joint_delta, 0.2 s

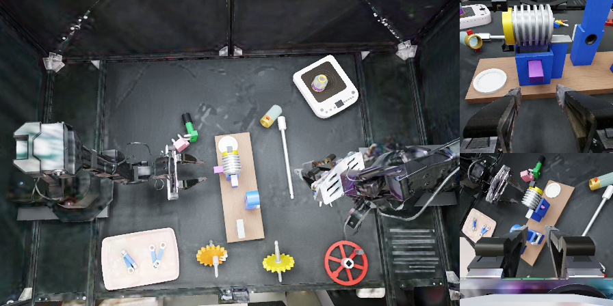R joints 23 -30 29 -34 63 -84, -18 -147 291, 27 62 -74, 53 -73 -42, 21. L joints 5 14 69 3 -69 1, 26 101 79, 6 -97 -25, -100 -6 1, 37. Camera -158 24 1053, 23 -1 -97, -4 -100 0

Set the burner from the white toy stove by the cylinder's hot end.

L502496504500502501502
